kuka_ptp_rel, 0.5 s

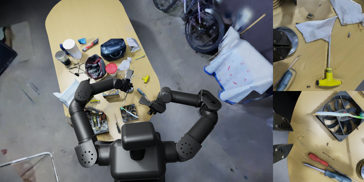R joints -80 -50 88 -125 -131 71 -53, 285 -114 131, 6 13 -99, 88 -48 -1, 29. L joints -97 24 -120 -86 138 28 40, 526 52 80, 34 -12 -93, -34 -94 0, 5. Camera 71 -3 1251, 32 0 -95, -3 -100 -1

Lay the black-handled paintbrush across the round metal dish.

R: GRIP(29.7)
L: PTP_REL {A1 1.34, A2 -9.89, A3 -0.80, A4 19.13, A5 -5.33, A6 9.57, A7 -13.08}
L: GRIP(0.0)
